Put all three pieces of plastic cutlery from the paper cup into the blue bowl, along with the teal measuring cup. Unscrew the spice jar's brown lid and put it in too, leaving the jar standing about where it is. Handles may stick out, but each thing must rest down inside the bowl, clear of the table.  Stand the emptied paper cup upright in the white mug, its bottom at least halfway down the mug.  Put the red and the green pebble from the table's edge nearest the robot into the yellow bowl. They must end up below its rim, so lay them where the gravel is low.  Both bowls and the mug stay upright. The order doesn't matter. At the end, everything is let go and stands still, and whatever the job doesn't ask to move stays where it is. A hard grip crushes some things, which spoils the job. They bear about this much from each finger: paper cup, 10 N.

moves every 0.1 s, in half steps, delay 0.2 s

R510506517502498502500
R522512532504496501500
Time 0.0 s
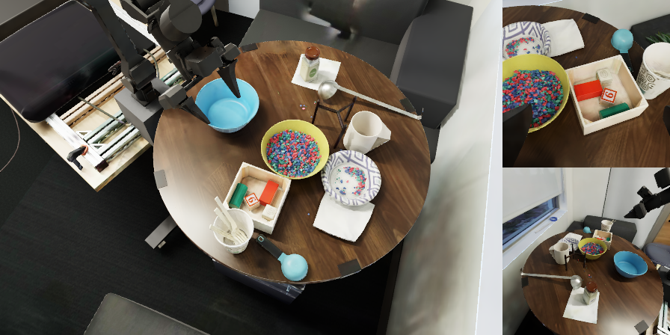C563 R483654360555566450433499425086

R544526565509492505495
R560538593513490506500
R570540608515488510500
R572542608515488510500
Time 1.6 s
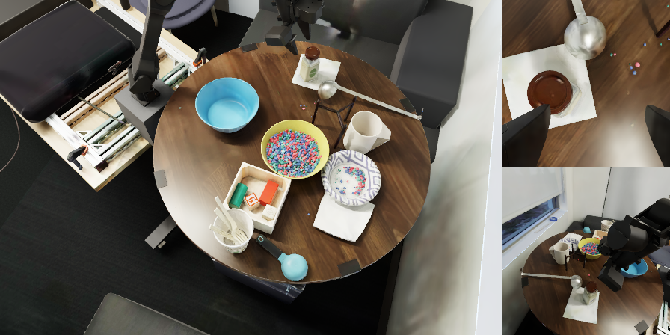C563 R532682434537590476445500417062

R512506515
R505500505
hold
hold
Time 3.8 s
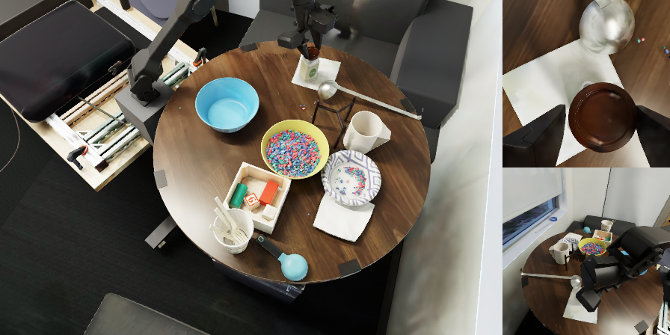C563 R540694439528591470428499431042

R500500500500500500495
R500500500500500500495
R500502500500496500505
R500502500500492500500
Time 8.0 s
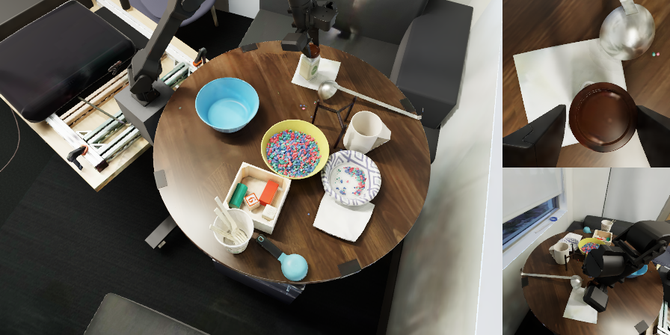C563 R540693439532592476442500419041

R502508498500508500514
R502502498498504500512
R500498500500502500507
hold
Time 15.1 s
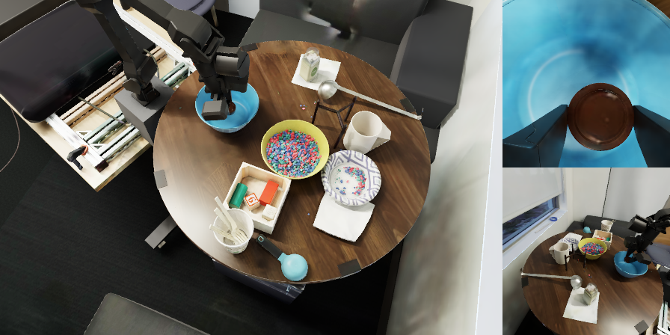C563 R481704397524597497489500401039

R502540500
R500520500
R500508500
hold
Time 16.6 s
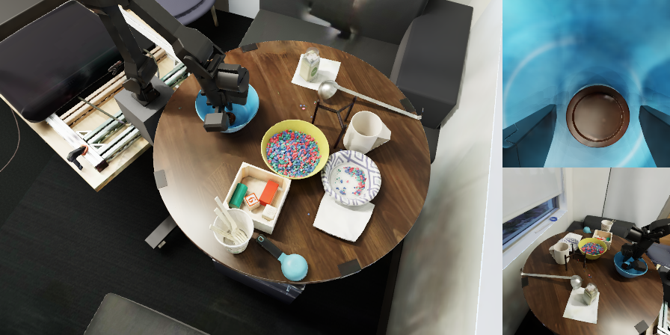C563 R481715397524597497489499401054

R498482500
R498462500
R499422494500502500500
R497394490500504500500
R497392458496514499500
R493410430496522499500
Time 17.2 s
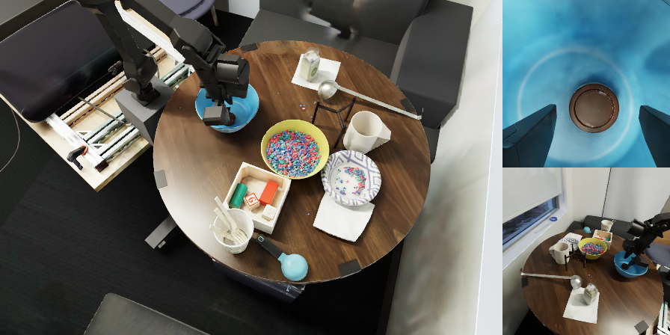C563 R481704396524597497489500401054

R495436396494530497491
R495454380492534497491
R492464372492532499492
R494464372492528497500
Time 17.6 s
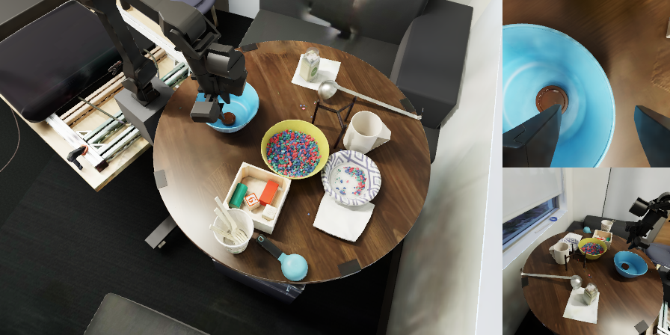C563 R480688381525596490472497404045

R492466372492526499491
R494464372490524499500
R492464374490520501491
R492464374490516501500
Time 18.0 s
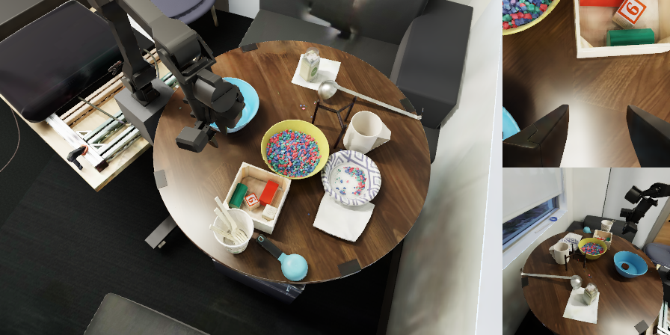C563 R479682358523595481456493411038

R494468390492512501493
R494472404494510501500
R498482436496506500500
R499488460498504500500
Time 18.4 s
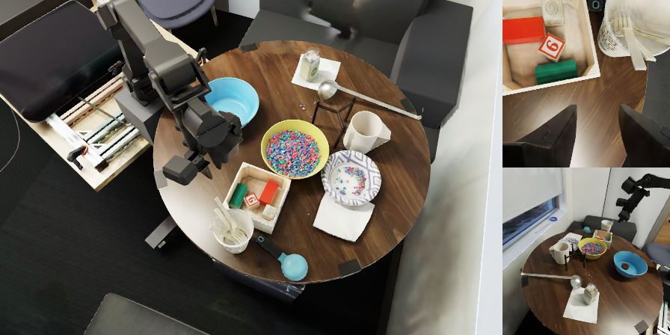C563 R477674331519594471444486418025

R498496482
R500500496
hold
hold
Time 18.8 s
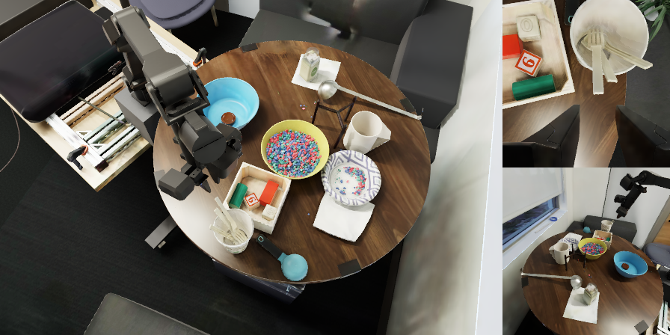C563 R477672324518594470442485420023

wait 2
R505516491
R508532483
R510538483
R508538485
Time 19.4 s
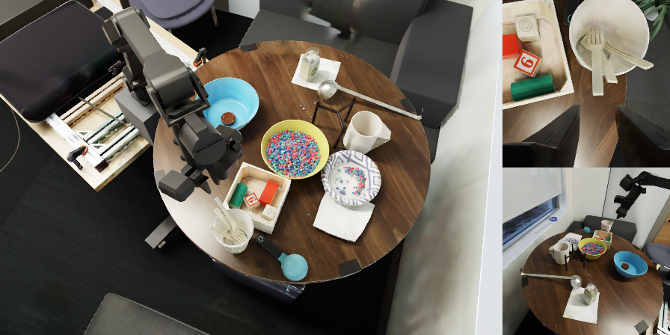C563 R477674323518594470443485420023

R506532487
R505528489
R503516496500500500495
R500508500500500500495
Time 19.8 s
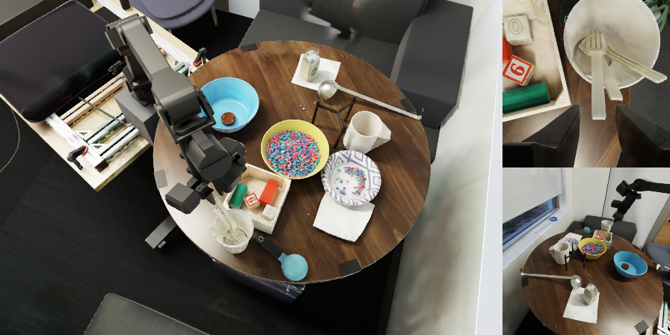C563 R479681321518594470443485419023

R500502500500500500491
R500500500500500500494
R500498500498500498493
R500500500500500500495
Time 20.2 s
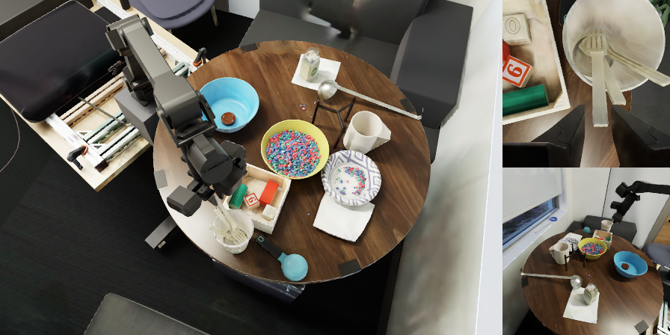C563 R479683320518594470443485419012

R500500500500500500495
R500500500500500500495
R500502500500500500495
R500498500500500500495
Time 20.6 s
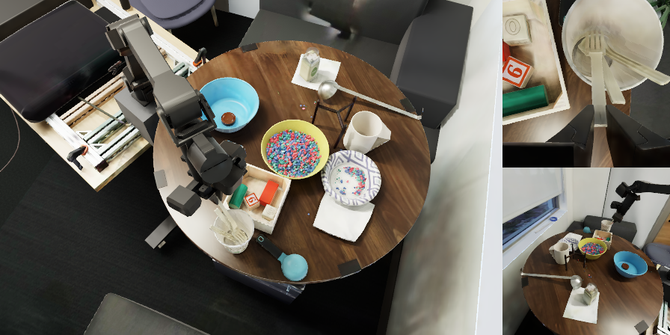C563 R479683320518593470443485420006

R500498500500500500506
hold
hold
hold
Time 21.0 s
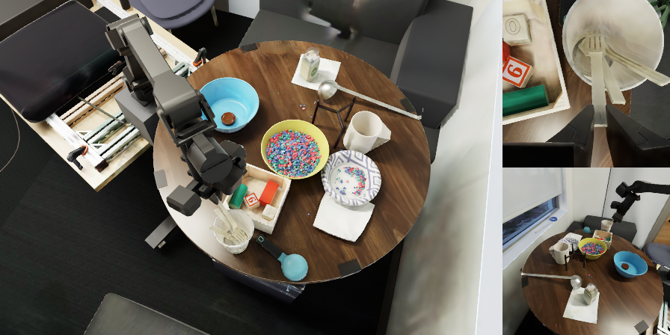C563 R479683320518593470443485420006

R494482503498500498500
R489462507496500497500
R479434513491500495500
R474414517491500493500
R472414534491498493500
R471420546491498495500
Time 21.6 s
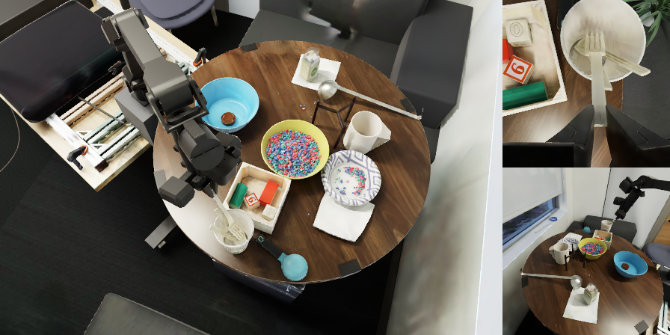C563 R477674322520592466442483420006

R474452582496494497500
R476476612498488498500
R476504630500490496500
R476516632499496492500
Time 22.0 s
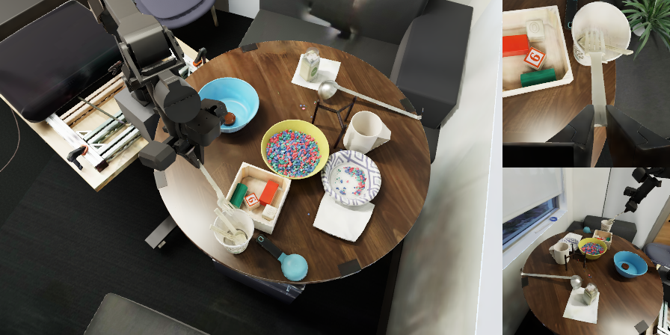C563 R471660334525589462444481419006

R478528630500502486500
R478534630502504482500
R480540629503502479500
R480542629503500479500
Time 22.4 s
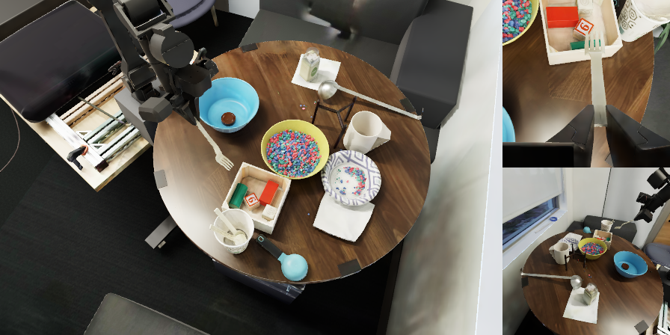C563 R467663361532587462445484418006

R480540629504492481500
R478538630506486481500
R480546627508478481500
R479554626508472483500
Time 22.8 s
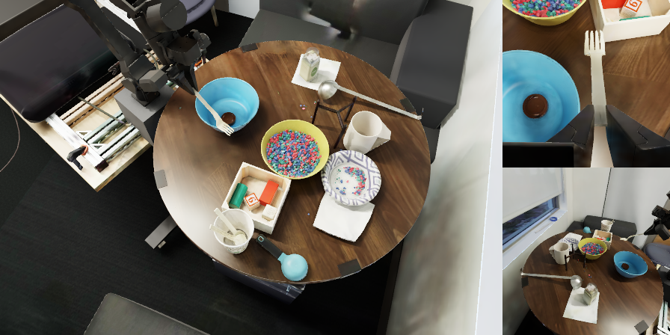C563 R463670387545582464446493416006

R485574589507476489500
R491588556505484493500
R497590523504492498500
R499580508
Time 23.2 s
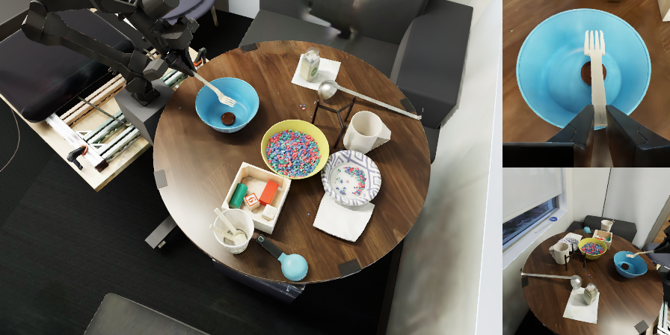C563 R460682407559577476460502409006

R500558498
R500540500
R500518500
R500506502
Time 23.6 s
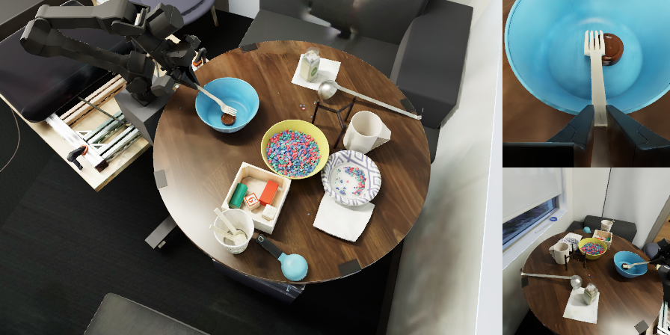C563 R459696409559578478462503407006

hold
hold
hold
hold
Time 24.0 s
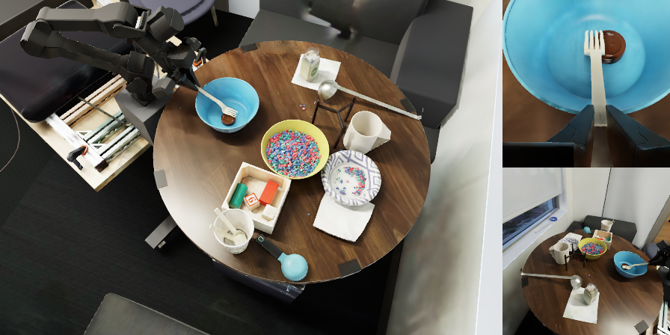C563 R460698409559578478462503407006

R500500498500502500518
R500500500500500500518
R500498500500500500512
hold
hold
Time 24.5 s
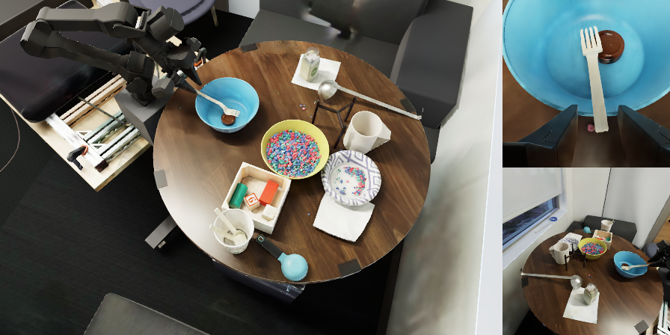C563 R460698409559578478462503408025

hold
hold
R498480500
R496458499
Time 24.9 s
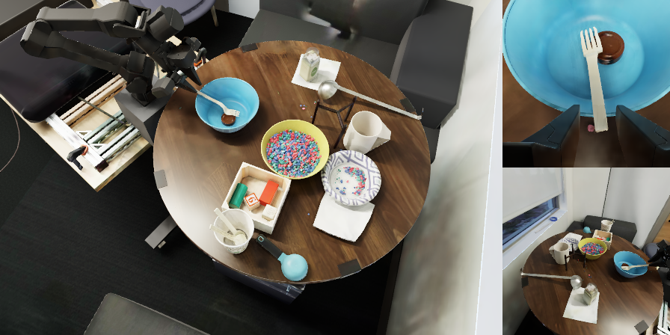C563 R460698409559577478462503408023

R500440470500514502500
R505434441501528506500
R518452401503538510500
R527472374503540512500
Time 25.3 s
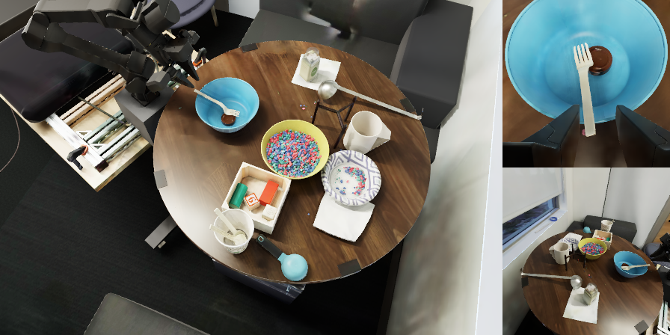C563 R459689405558577474456503410023

R529482357505534511500
R529482359507526511500
R529484361509520511500
R531480363509514509500
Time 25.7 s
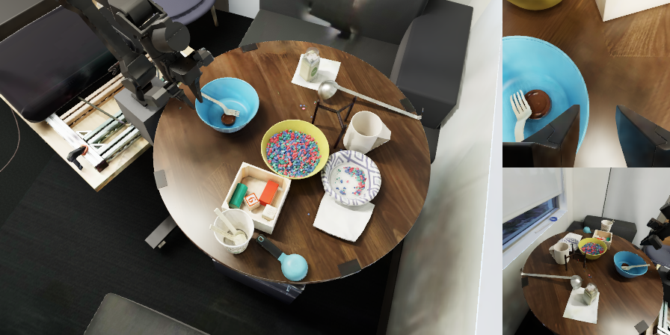C563 R464683381542584465434501424023

R531480361509508509500
R531482361509504509500
R529482363511502509500
R529482363511500509500
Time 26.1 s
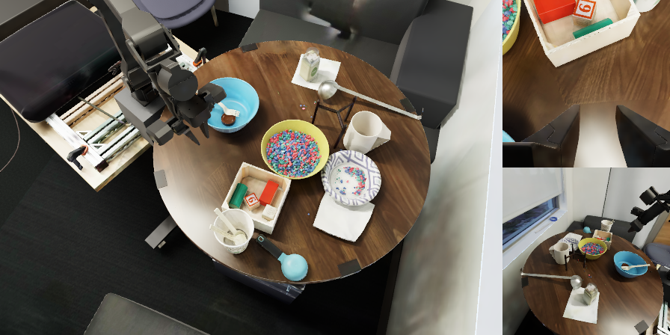C563 R469680354533589468428502431023

R527484378509496507500
R523486390509496507500
R517490425506496503500
R510494452504498501500
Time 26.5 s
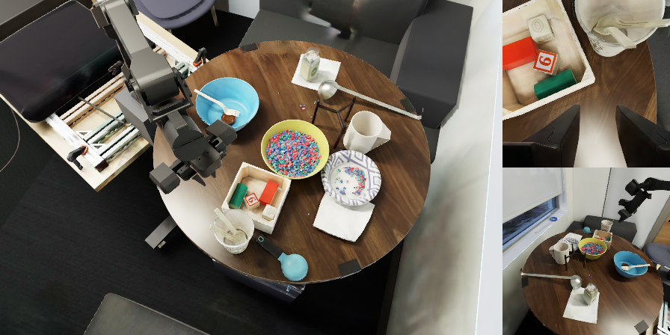C563 R475677328528593475428503430023

R505498479
R503500494
hold
hold
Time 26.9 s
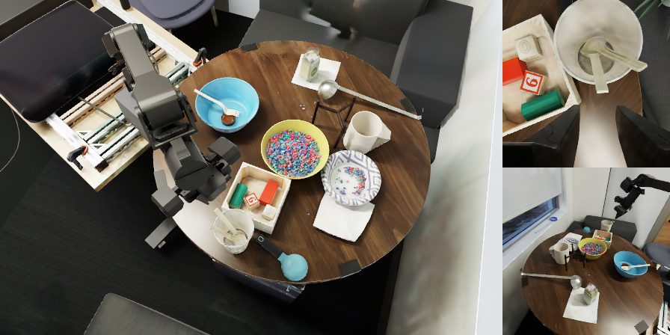C563 R477676319527594478429504430023

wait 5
R503516494500492502500
R506532485498482502500
R510540483498484500500
R510540485500490500500
R511532491
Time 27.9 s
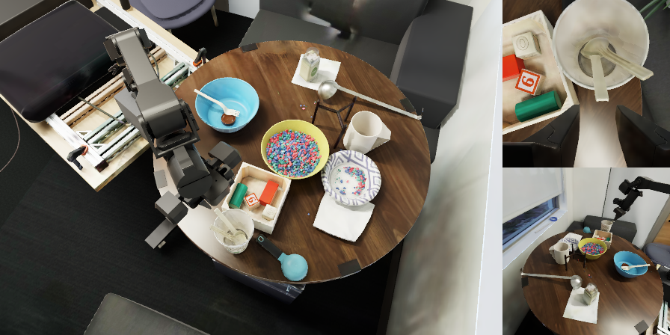C563 R478680318528594480435503424023

R509528493
R506516497500500500495
R502506498500500500495
R500500500500500500491
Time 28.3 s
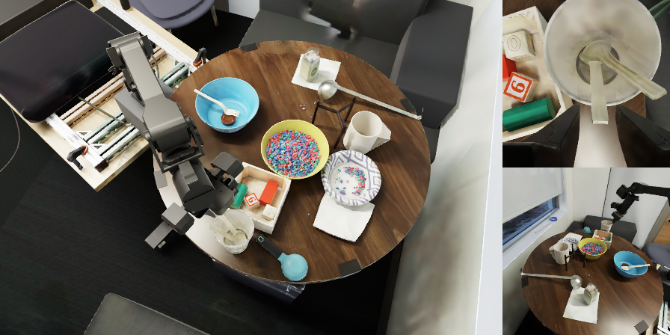C563 R479687316529594481437504423022

R500498500500500500493
R498500500500500500495
R500500500500500500495
R500500500500500500495
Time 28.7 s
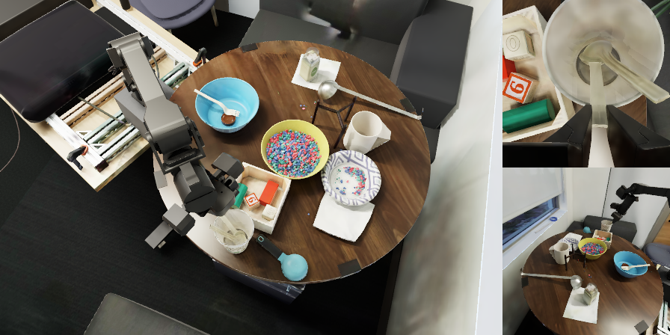C563 R480687316529594481437504423008

R500498500500500500495
R500500498500500500495
R500500500500500500495
R500502500500500500506
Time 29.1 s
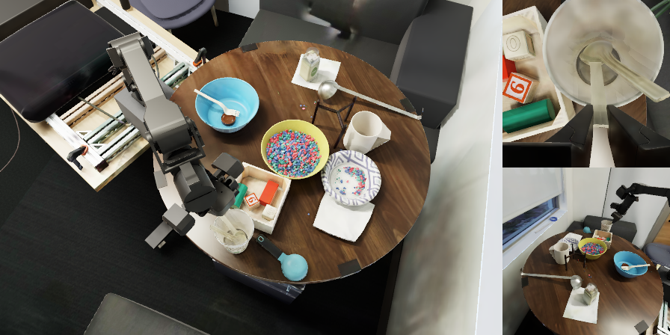C563 R480687316529594481437504423007

hold
hold
hold
hold
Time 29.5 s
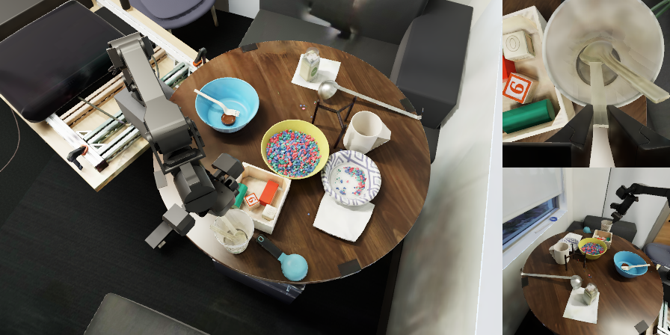C563 R480687316529594481437504423007

R497482504498502498500
R491464511496502497500
R484438518491504495500
R479420523489506493500
